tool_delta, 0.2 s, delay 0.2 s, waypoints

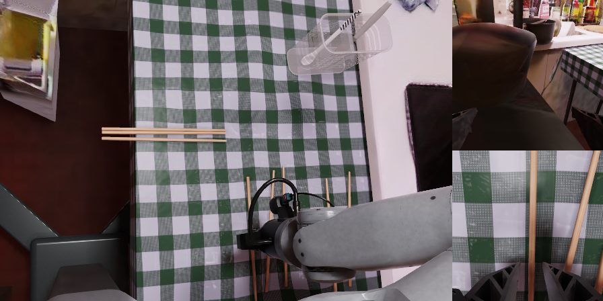R 333 821 -24, 0 100 0, 100 0 7, 18. L -389 679 68, 31 30 90, 95 -3 -32, 83. Camera 857, 31 94 16, 95 -31 0

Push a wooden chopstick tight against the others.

R498502518500500501502
